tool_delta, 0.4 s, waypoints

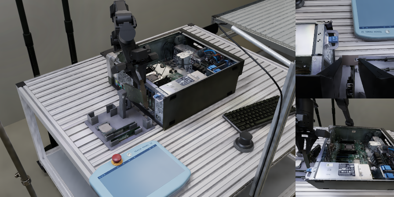R -23 667 996, 35 77 -53, -82 -2 -57, 18. Camera 873, 0 60 80, 100 0 0

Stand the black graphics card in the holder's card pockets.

R492500514500500500482
